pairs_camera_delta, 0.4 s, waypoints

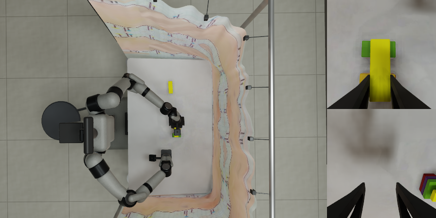R 20 311 1885, 2 1 100, -1 -100 1, 44. L 87 130 1929, 1 57 82, -100 3 0, 28. Camera 1991, -1 -1 -100

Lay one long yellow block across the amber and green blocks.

R: position x=+0 y=+0 z=+0 rotation rx=+0.0 ry=+0.0 rz=+0.1 grip=+1 | L: position x=+1 y=+3 z=+8 rotation rx=-0.3 ry=+0.5 rz=+0.5 grip=-28
